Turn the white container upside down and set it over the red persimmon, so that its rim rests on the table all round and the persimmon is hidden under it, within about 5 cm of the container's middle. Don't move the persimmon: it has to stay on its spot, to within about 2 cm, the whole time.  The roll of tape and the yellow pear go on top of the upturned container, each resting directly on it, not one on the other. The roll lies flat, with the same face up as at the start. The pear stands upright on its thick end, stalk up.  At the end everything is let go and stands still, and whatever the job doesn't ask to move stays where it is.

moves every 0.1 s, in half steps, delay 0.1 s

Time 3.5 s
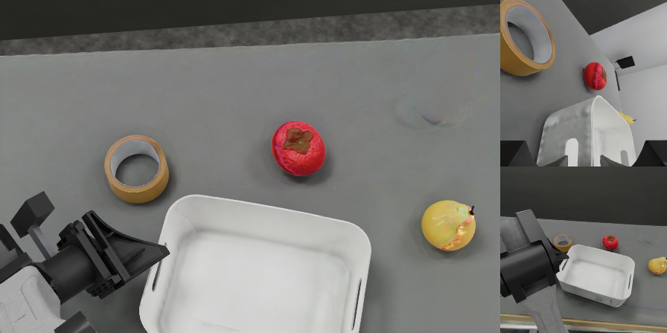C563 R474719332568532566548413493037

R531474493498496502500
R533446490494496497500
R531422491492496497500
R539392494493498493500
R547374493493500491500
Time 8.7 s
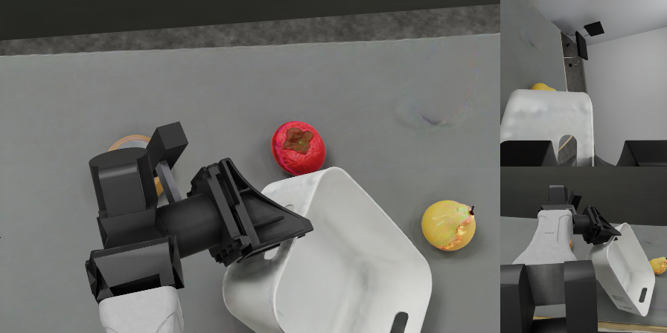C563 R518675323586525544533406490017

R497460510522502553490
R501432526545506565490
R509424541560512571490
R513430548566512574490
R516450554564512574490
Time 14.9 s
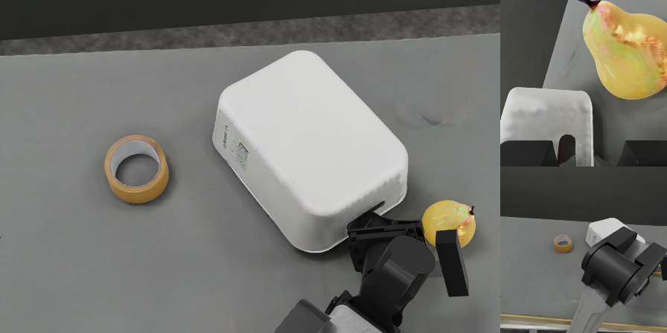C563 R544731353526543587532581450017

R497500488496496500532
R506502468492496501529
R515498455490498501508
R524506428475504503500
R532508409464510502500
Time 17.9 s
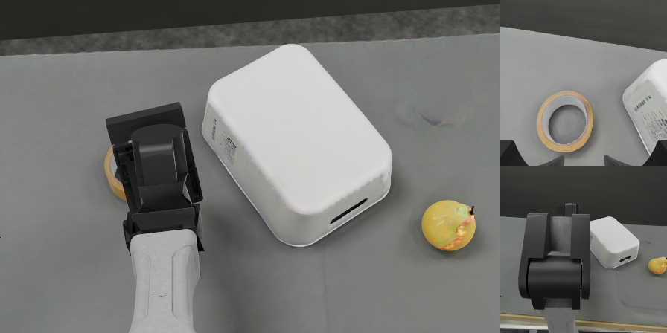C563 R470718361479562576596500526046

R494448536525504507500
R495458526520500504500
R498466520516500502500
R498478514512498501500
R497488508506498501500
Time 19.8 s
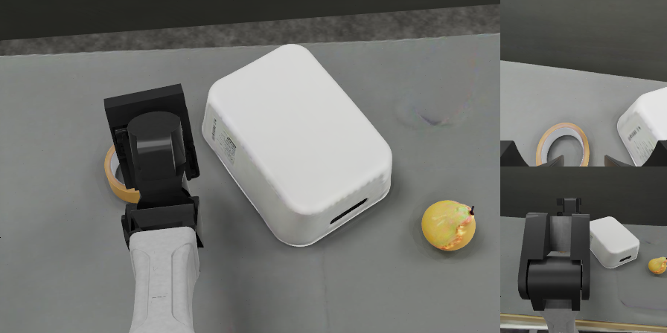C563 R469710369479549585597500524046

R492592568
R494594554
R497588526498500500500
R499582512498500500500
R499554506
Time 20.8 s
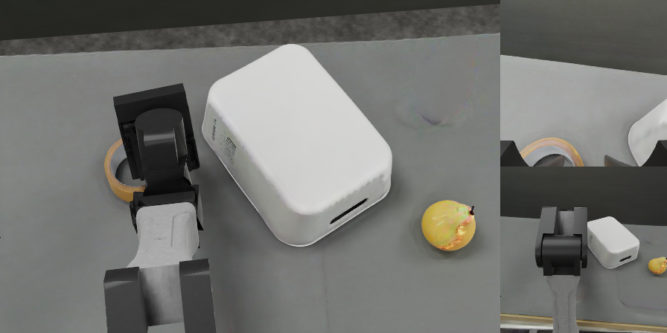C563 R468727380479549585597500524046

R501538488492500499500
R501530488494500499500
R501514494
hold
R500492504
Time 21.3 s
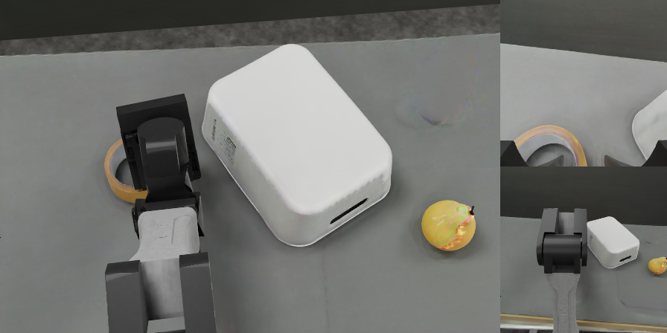C563 R468733378479552583597501524046

R500494504
R500494502
R500496502
hold
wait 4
R500496502500500500460
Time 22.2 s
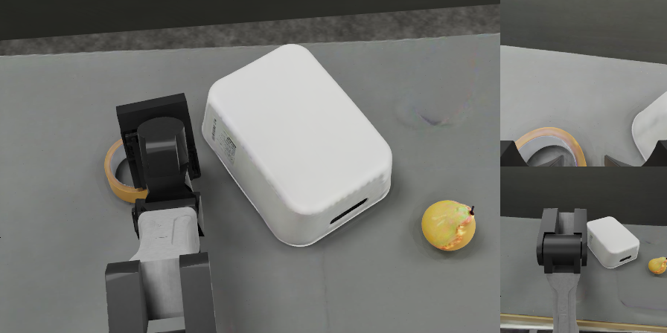C563 R468733379479552583597501524046

R500496502500500500460
R500496502500500500466
R500498500500500498486
R500498502500500498486
R500498502500500498486
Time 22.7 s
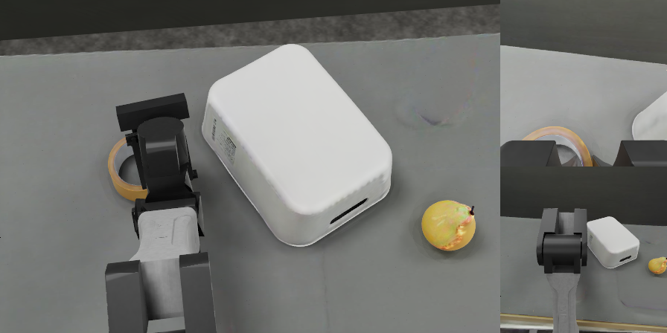C563 R468733379479552583597501524014

R505492489490502497490
R509488475482502498490
R525446477482510498490
R542402481484518498490
R565358495494528497490
R581322515504536498490
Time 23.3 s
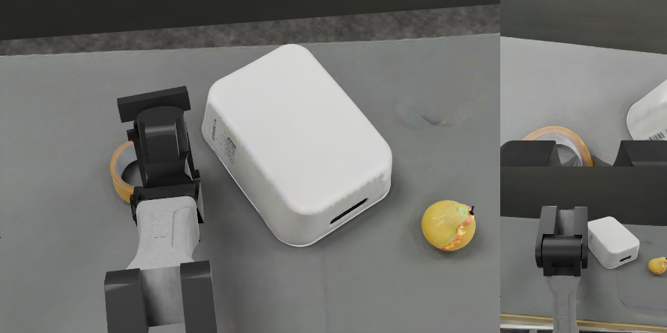C563 R472726376484561578598501519014

R598318521508544499490
R609336518506548501490
R627366516504556500490
R641388516504562502490
R654426530510566503490
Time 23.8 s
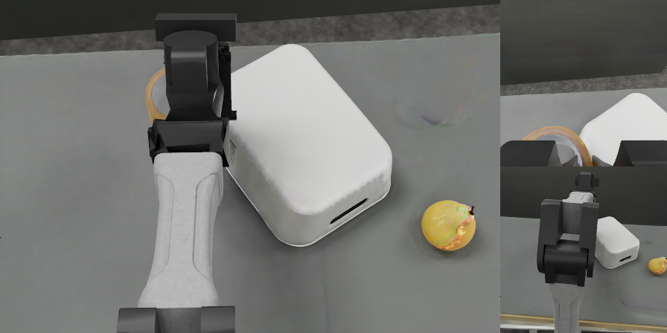C563 R490695385506554584600499494014

R658462544514568504490
R644542543506560503490
R627598535500552504490
R582620519496534504490
R547610511500522504490
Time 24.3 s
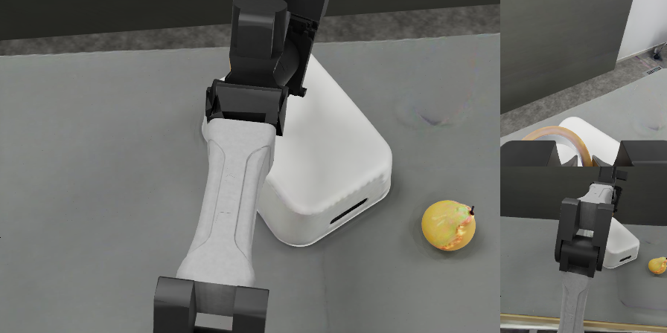C563 R518693392536550579591499459014

R520578504502512502490
R507550505506508503490
R503518512510506501490
R502502514512504501490
R503500512510504501490
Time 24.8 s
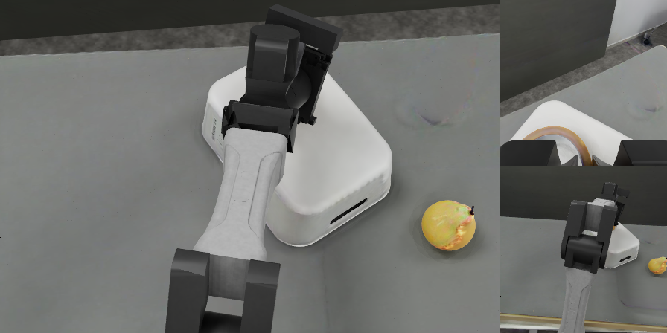C563 R523708391540554574588497453014

R501504508508504501490
R499506506506504503490
R501506506506504503490
R502506504
R502504504
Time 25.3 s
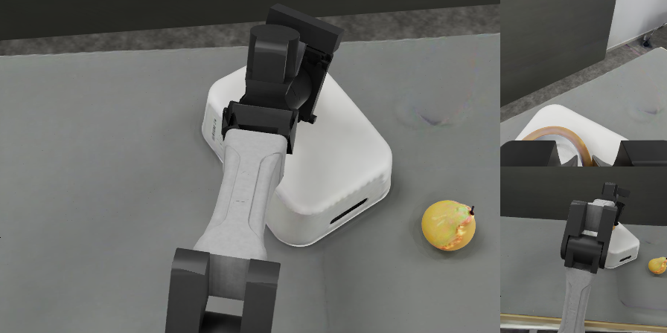C563 R523708392541552575588499452014

R500504502
hold
hold
hold
R500502498498500500540
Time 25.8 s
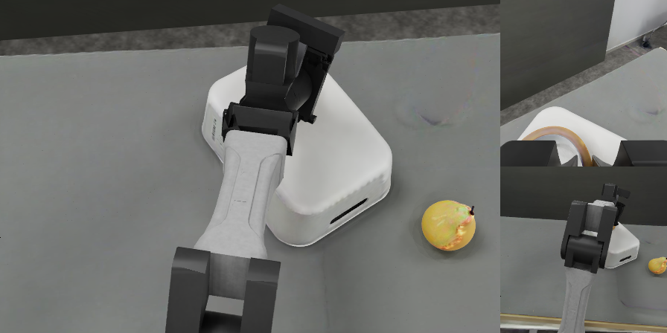C563 R523708393541551575588500452014

R500502498498500500540
R500502498498500500540
R500504498496500500535
R498504496496498500516
R498504496496498500510
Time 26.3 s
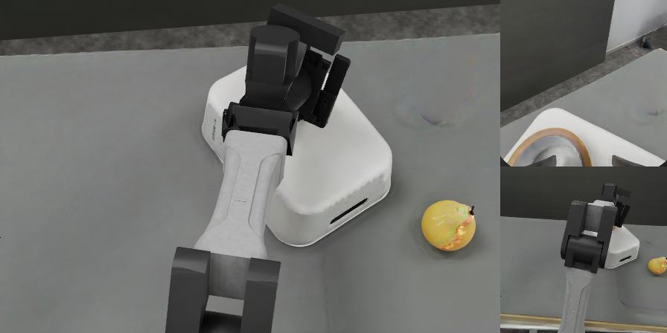C563 R523708393542551575587500451070

R498504496
R498504498
R498504498
R497500488492500501500
R496494479486500502500
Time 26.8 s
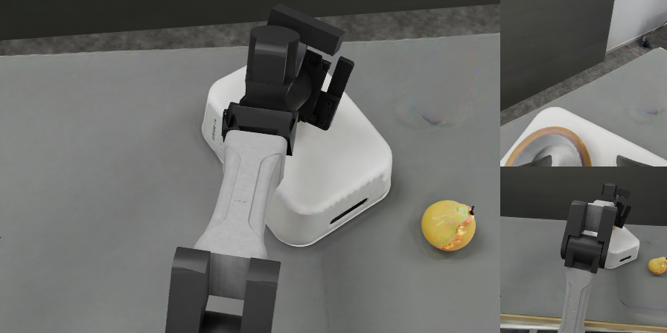C563 R523708392542552575587500451074

R514458465490508503500
R531424453495516506500
R563414423499528506500
R593402392501538506500
R617406370506544505500
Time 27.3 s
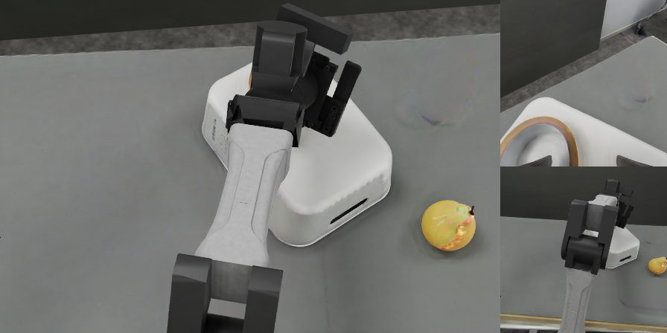C563 R526705386544559567585498447074

R622428361504546504500
R615472358501546506500
R604506365497544508500
R591536373495538509500
R584540385497536508500
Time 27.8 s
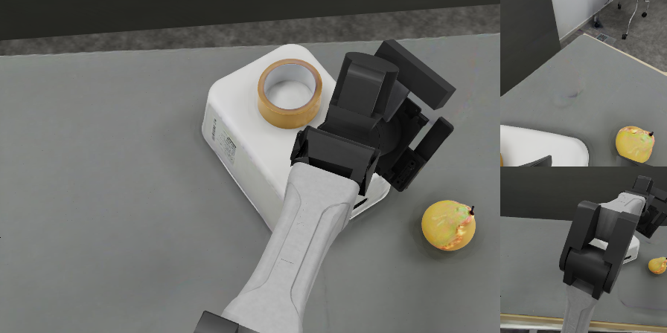C563 R551698361560561552566500424074

R568540401497530506500
R556532418502526502500
R533502455508516497500
R518478484513508495500
R510458503515504492500
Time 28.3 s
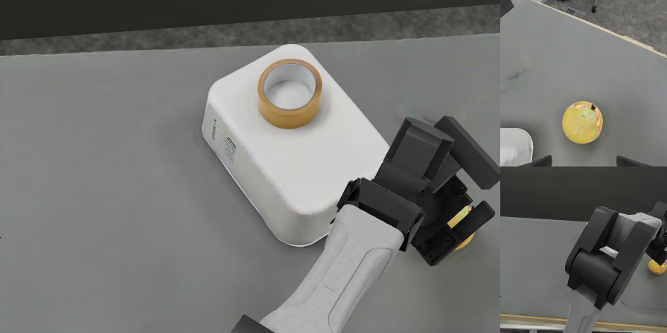C563 R563713342562571534552495415074

R507452509517502492500
R505454509515502492500
R505454507515502492500
R503462506513502493500
R502478502508502497500
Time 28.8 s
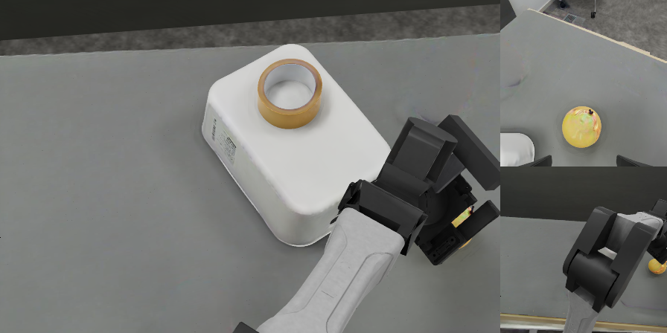C563 R564709342564567537551498414074

hold
R498514496
R496516496
R498514496
R498512498
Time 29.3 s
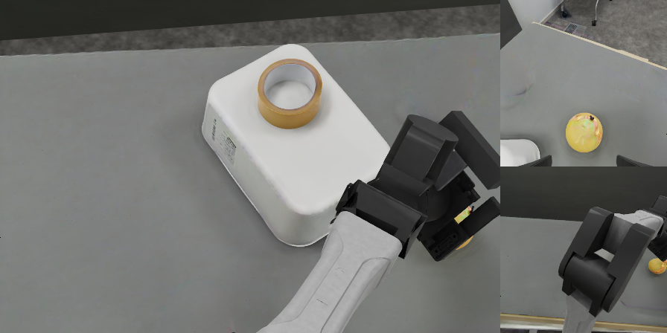C563 R564706343566565539550501414074

R498512498
R498510498
R498510498
R498510498
R498510498
R517520514500498498500
R533530530502496496500
R554554542504498496500
R571564550505498494500
R565554546509498495500
R554538542511498491500
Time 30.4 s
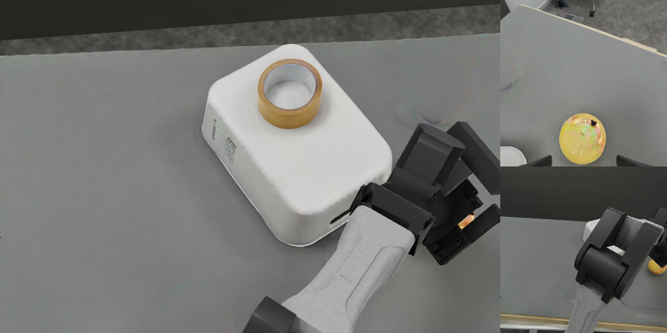C563 R569720346564568535549498413074

R531522532511496491500
R519518526509494493500
R512510519507494495500
R509508513504496496500
R507502511504496496500
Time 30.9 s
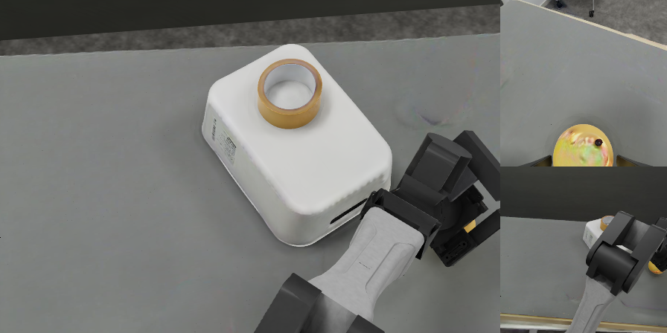C563 R573728348565567535549499413074

R507496511504496496500
R507496511504496496500
R507496511504496496500
R505496509
R504500504
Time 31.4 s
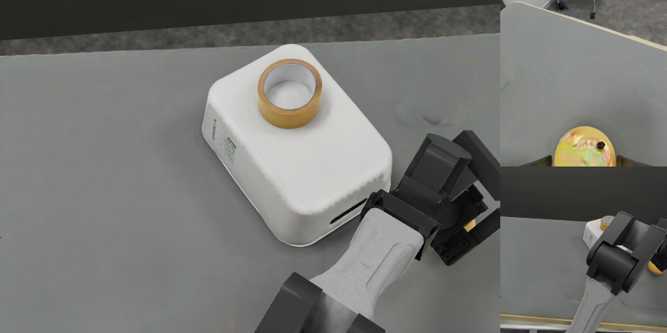C563 R574728349566566537549500413074

hold
hold
hold
hold
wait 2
R500500498498500502460
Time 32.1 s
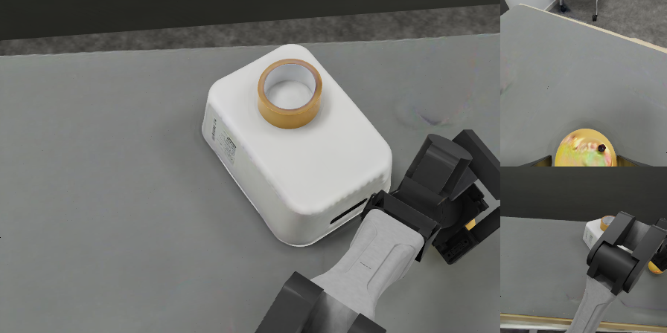C563 R574728350566565538550500414074

R500500498498500502460
R500500498498500502460
R500500498498500500460
R500500498498500500460
R489490489491498505490
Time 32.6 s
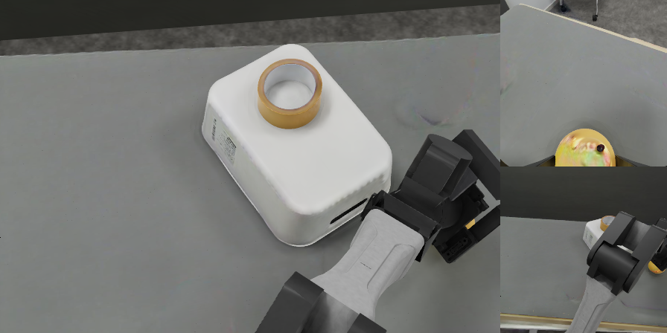C563 R574728350565565538551500414066

R480482478485496510490
R461438488487486511490
R445396504491478507490
R425354526500466504490
R410318546508456497490
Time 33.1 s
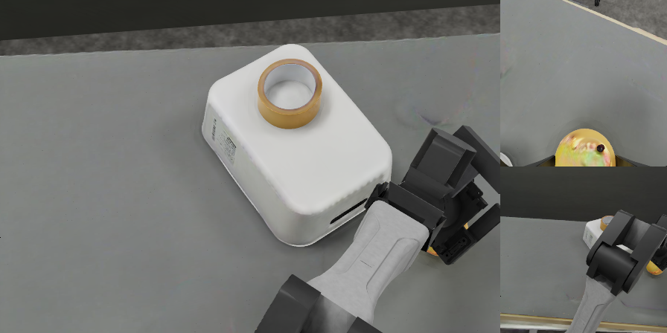C563 R570725347559573535555495417066

R390310568515444494490
R375322574517438494490
R362356579517432494490
R356384582517430494490
R354434580517432494490
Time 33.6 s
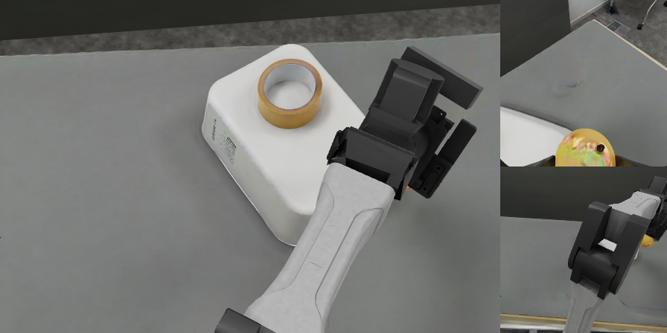C563 R551697361545568558580499440066

R356464580519436492490
R391504552513454495490
R426534528508470497490
R463534508506486497490
R486522500506494497490
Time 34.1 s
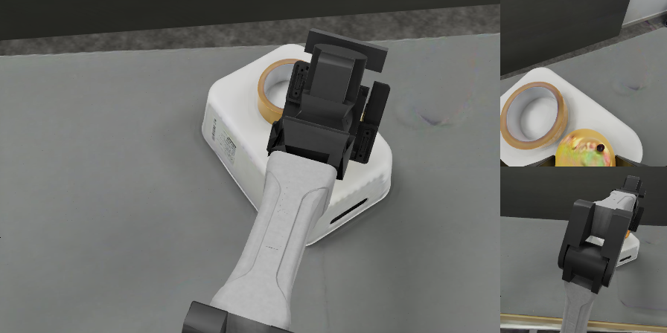C563 R529702371523568569595500468066

R492502503508498497490
R492500499
R489500495
R489500493
R489500491
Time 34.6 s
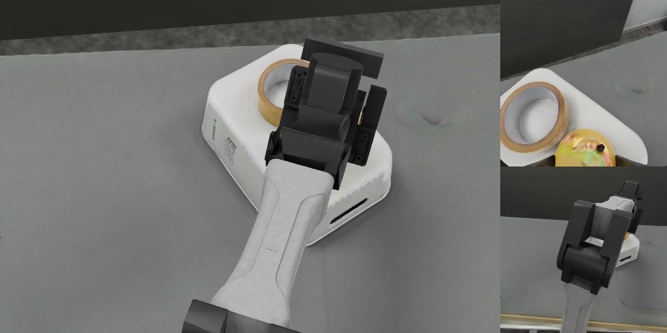C563 R529704372524565572595500469066

R489500491
R491500491
R493500491
R493502491
R493502493
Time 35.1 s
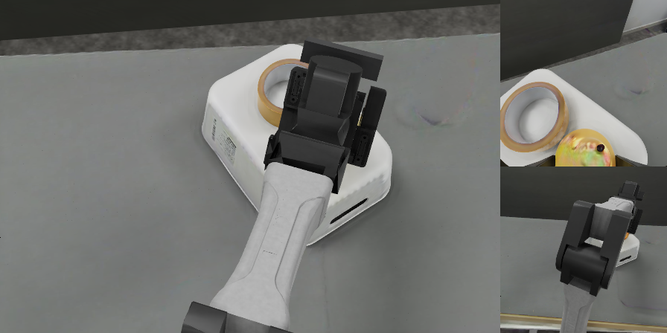C563 R529704372524564573595500469066

R493502493
R494502495
R494500495
R496500498
hold
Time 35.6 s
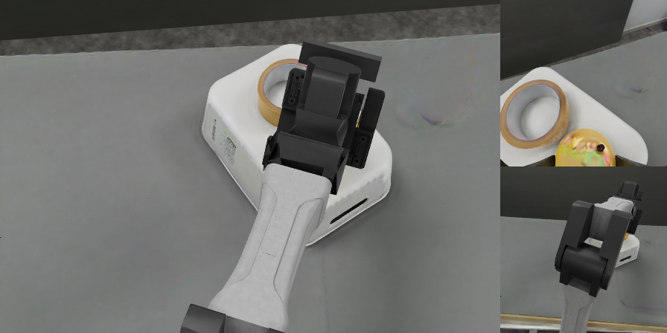C563 R528704371523565572595500469066

hold
hold
R500500500500500500514
R500500500500498500509
R500500500500500500509
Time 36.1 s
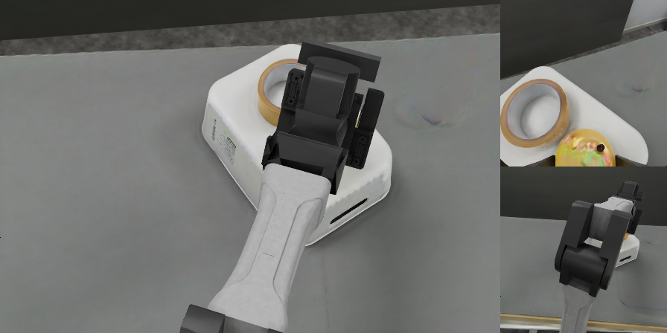C563 R528704371523565572595500469068

hold
R503490510
R506486515508500497500
R508486515508500497500
R503482506504500500500
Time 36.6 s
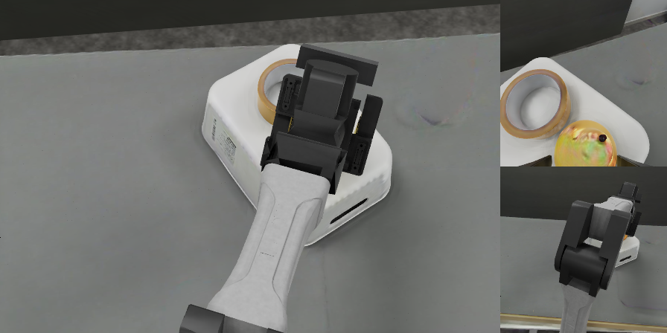C563 R527706369522569569595500469074

R501478494498500502500
R498454486494500503500
R495426477492500503500
R493394469498500502500
R489380454
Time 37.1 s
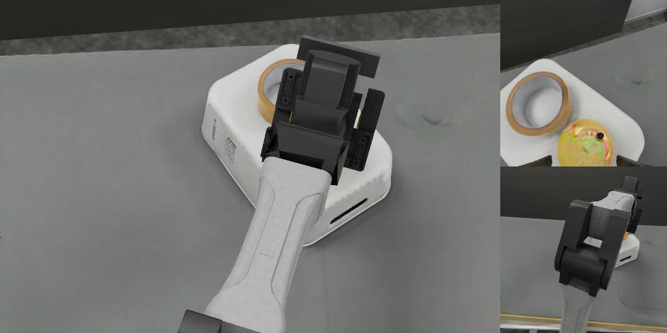C563 R527700368522570568595500469074

R487372452504500498500
R490360461510500497500
R495396473510500497500
R496440479
R496484481
